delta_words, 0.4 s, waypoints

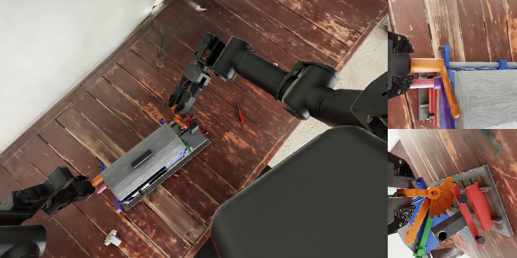R -63 821 301, -53 45 -72, 58 -44 -69, 12. L -348 850 44, 32 91 27, 63 1 -77, 0. Camera 953, 0 96 27, 100 0 0

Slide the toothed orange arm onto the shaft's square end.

R left 10 near 9 tipaway 0 close 12 L right 0
